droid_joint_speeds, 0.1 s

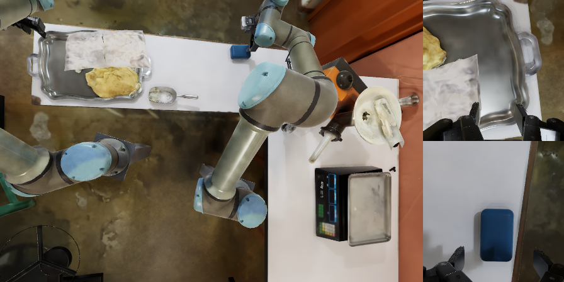R joints 92 -38 74 -125 -90 68, 745 -124 139, 0 1 -100, 91 41 0, 87. L joints 126 -58 106 -134 -90 26, 384 724 170, -6 -2 -100, -18 98 -1, 50. Camera 137 41 1051, 7 -16 -98, 32 -93 18

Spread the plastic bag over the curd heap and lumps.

[0.00, 0.00, 0.00, 0.00, 0.00, 0.00, 0.00, -0.01, 0.01, 0.00, -0.01, 0.00, -0.01, 0.43]
